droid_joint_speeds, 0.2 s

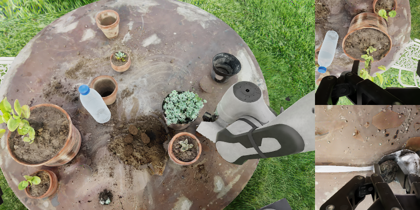R joints -12 9 15 -158 -10 166 68, 388 -269 18, 1 0 -100, 83 56 1, 33. L joints 4 -64 8 -161 3 126 6, 344 366 389, 48 -1 -88, -2 100 -2, 89. Camera 220 34 841, 39 -14 -91, -34 -94 0

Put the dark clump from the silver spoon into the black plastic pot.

[-0.16, -0.56, 0.25, 0.02, 0.41, -0.50, -0.35, 1.00, 0.00, 0.00, 0.00, 0.00, 0.00, 0.00, 0.00, 0.00]
